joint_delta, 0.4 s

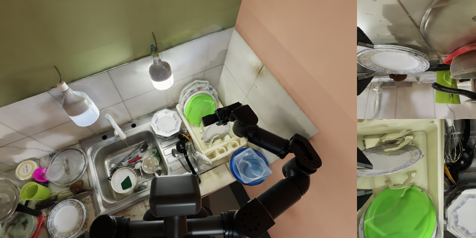R joints -86 -62 87 -114 1 32 70, 507 -245 237, 28 12 -95, 90 31 31, 29. L joints 98 53 7 -74 145 18 -84, -85 587 68, 94 7 -33, 33 2 94, 35. Camera 15 -22 1194, 47 -1 -88, -5 -100 -2

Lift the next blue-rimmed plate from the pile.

R499500500500500500501501 L431520469555482520503483
